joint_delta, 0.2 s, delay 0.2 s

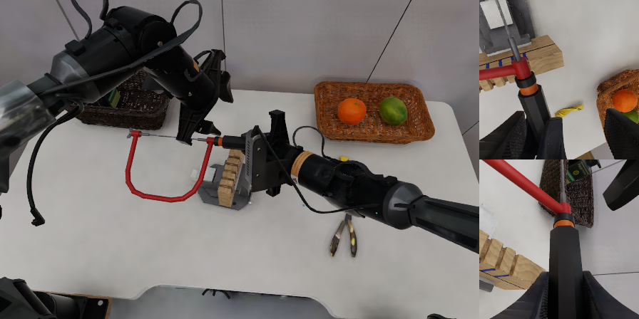R joints 34 90 -40 -33 -25 -45, 324 -22 203, 58 70 -41, 53 5 84, 24. L joints -33 104 -96 -10 66 -103, 346 34 261, 23 -34 -91, 91 -26 33, 61. Camera -1 -30 699, 50 4 -86, 8 -100 0

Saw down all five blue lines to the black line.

R424356674350432685476 L441554471616501748501
